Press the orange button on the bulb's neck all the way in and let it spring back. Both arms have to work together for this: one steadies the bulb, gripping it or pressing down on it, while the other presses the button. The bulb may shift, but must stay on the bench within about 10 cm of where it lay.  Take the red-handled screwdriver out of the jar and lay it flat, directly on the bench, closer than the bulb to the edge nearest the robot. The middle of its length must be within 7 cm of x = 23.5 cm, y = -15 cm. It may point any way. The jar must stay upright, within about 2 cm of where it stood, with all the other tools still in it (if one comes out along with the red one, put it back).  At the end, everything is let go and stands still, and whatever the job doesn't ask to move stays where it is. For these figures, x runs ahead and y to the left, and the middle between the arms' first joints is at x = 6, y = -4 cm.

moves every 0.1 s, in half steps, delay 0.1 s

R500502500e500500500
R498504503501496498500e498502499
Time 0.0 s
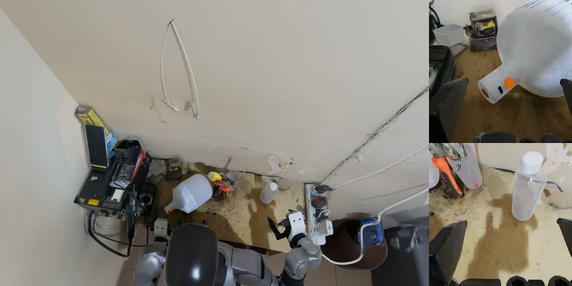C561 R559715293471556577595505532082e555714233 L457741303520531593598500479082e445710216

R494508506502492497500e496504500
R488514509503488495500e493508500
R484518511504484493500e491510499
R479520515505480491500e488510500
R474522520508476491500e487512499
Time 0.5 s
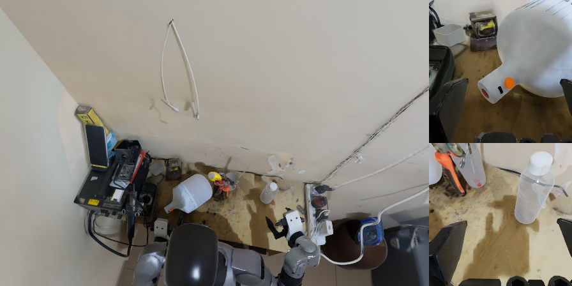C561 R557718295467555576592501539082e553716232 L457741303520531593598500479082e445710216

R468524523511474490500e484514500
R461522526515472490500e480514498
R454520526519470492500e479516497
R446516528524470496500e476516497
R439510529530470497500e473518498
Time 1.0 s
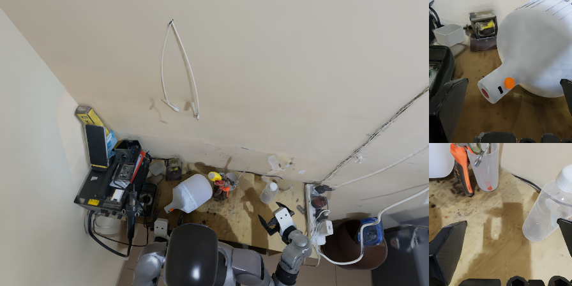C561 R549723300455549575583491556082e549719232 L457741303520531593598500479082e445710216

R432502527533470499500e473516498
R427494524537470501500e473516498
R422486521540472503500e472514500
R421480518543474507500e472514500
R422470514546476509500e472514500
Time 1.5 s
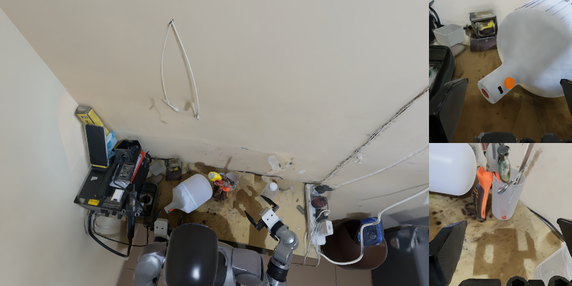C561 R533723306439526575571474566082e542723232 L457741303520531593598500479082e445710216

R423464508547478512500e472512500
R426458502547480514500e472512500
R431454498544484517500e474510501
R439450494543486518500e476508502
R445450490540488519500e477508500
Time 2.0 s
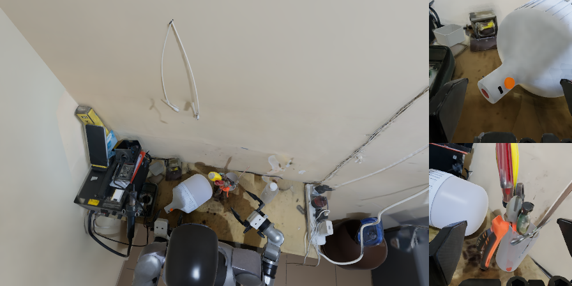C561 R521717307431499572567461563082e537725232 L457741303520531593598500479082e445710216

R454452487538490518500e478506501
R462454486532494517500e481506500
R469460486528494515500e484504500
R475468487521496512500e488502500
R483476490515496509500e493502500
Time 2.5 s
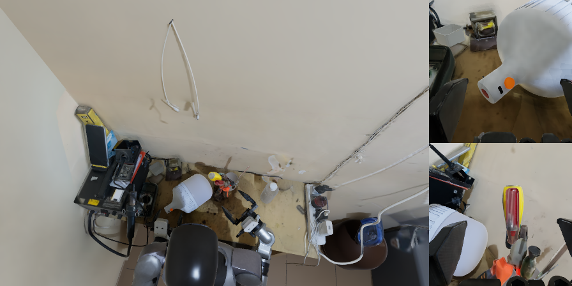C561 R514710305430477567569455557082e533726232 L457741303520531593598500479082e445710216

R490482494509498505500e496502500
R493486496506498506500
R495488497504498505500
R495488497
R493490496
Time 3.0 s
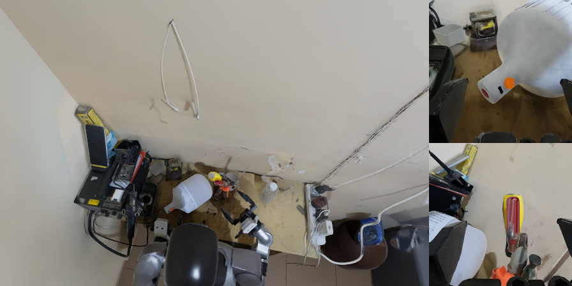C561 R513709305430474566570455556082e533726232 L457741303520531593598500479082e445710216

R495492497
R497494498
R498496499
hold
hold
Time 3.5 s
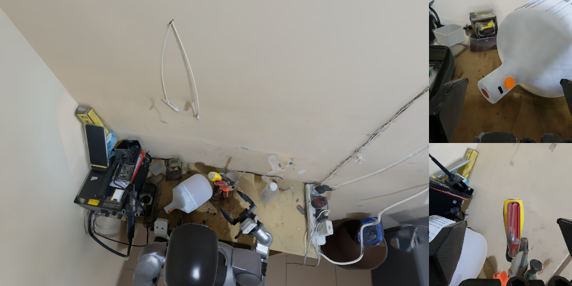C561 R513708304430472565570455556082e532727232 L457741303520531593598500479082e445710216

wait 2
R497500505500500500495
R494500510500500500495
R489502519498500499487
R485506526498500496489
R483508529498500496484
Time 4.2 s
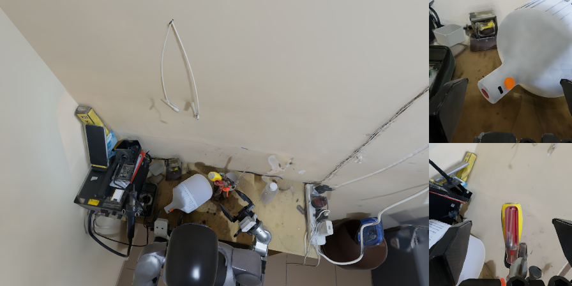C561 R511706307430471565570455556065e532728235 L457741303520531593598500479082e445710216

R483510529497500498489
R483512529497500498486
R482510531497500498491
R482510531498500496492
R482510531
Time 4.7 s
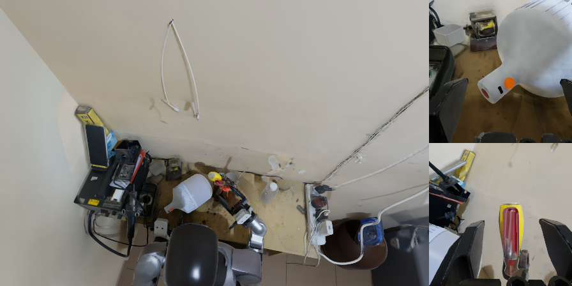C561 R508706314430470565570455556047e531729241 L457741303520531593598500479082e445710216

R481510528497500498495
R481510528
R483508525497500498494
R484508523498500496495
R486508520498500496493
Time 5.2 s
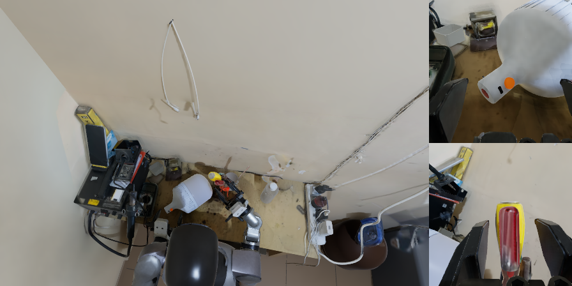C561 R504707319430471565570455556038e530730246 L457741303520531593598500479082e445710216

R487508518498500496495
R491506511499500497463
R494506506499500497465
R496504502499500497480
R496504502499500497483
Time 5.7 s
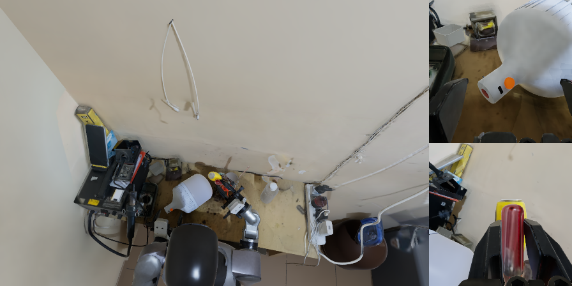C561 R503707320429472565570455556018e530731247 L457741303520531593598500479082e445710216

R496504502499500497483
R496504502499500497483
R496500500
R496494500
R493484496
R491478492
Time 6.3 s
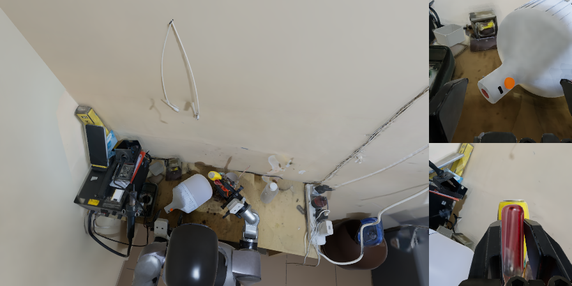C561 R502707320429473565569455557018e530731248 L457741303520531593598500479082e445710216

R488472488501498498490
R487470490499496497490
R487470490498490496490
R487470487495486497490
R488468486495482497490
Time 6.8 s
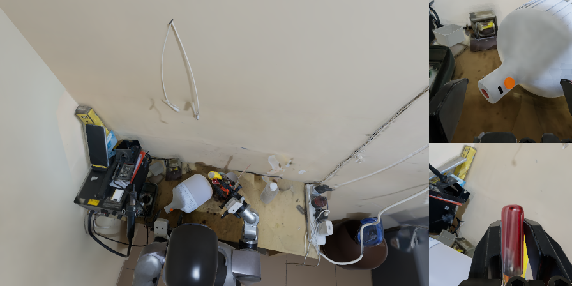C561 R500701319425477562565454561018e531730250 L457741303520531593598500479082e445710216

R486466485494480499490
R486466485493480496490
R488468486492480498490
R488468486492480498490
R489470487492480498490
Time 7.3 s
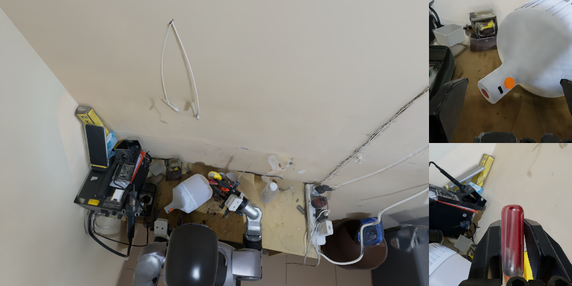C561 R497695316417482553555455571018e536729256 L457741303520531593598500479082e445710216

R488470486491480495490
R489470487491480495490
R489470487490480497490
R491472488490482497490
R491472488490482497490
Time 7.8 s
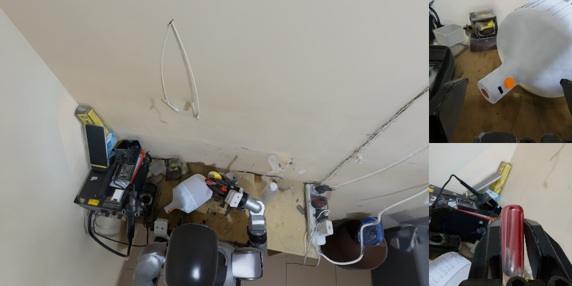C561 R494688314409489540540458581018e540725267 L457741303520531593598500479082e445710216

R492472486491482495490
R491472488493484496490
R491472488492486498490
R492472490494488499490e519470535
R492472490494490499490e517468534
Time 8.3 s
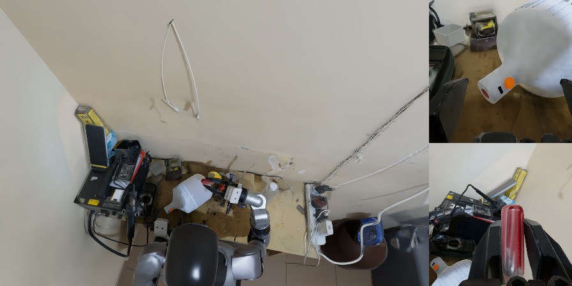C561 R492682311405493530530460587018e543720276 L457741303520531593598500479082e445710216

R492470490494492499490
R492468493496494500490
R495468492493496503490
R494470494489496507490
R494468494481500516490
